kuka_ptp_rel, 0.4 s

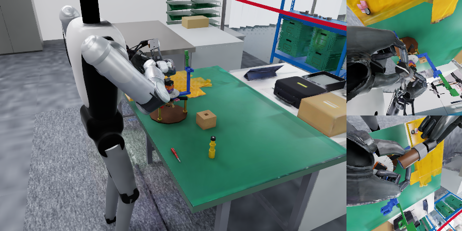R joints -44 -1 69 -83 -7 -16 36, 387 111 244, -6 82 -57, 100 6 -2, 28, tips 69 133 65, 40 134 144, 26 99 68, 2 107 72, -20 113 68. L joints -12 41 -30 -112 80 24 30, 380 193 243, 26 -95 15, -70 -8 71, 29, tips 50 -125 89, 6 -131 147, -8 -97 68, -29 -99 69, -49 -97 67. Camera -161 -1176 768, 38 77 -51, 90 -44 0

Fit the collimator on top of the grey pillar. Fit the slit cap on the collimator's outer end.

R: PTP_REL {A1 -0.05, A2 0.00, A3 0.01, A4 0.03, A5 -0.03, A6 0.06, A7 0.17}
R: GRIP(0.0)
L: PTP_REL {A1 0.30, A2 -0.36, A3 -0.58, A4 0.39, A5 -1.70, A6 -1.52, A7 -2.12}
L: GRIP(0.0)
